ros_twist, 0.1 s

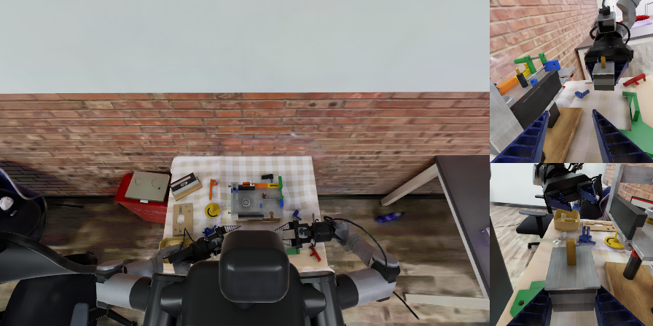R 233 -150 135, -6 98 -17, 99 8 9, 42. L 239 8 183, 39 -92 -2, -89 -37 -25, 51. Camera 25 -4 1296, 45 0 -89, -1 -100 0

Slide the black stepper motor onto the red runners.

right_twist: {linear: {x: 0.048, y: 0.013, z: -0.015}, angular: {x: 0.00, y: 0.07, z: -0.07}}
right_gripper: {position: 0.030}
left_twist: {linear: {x: 0.000, y: 0.000, z: 0.000}, angular: {x: 0.00, y: 0.00, z: 0.00}}
left_gripper: {position: 0.050}
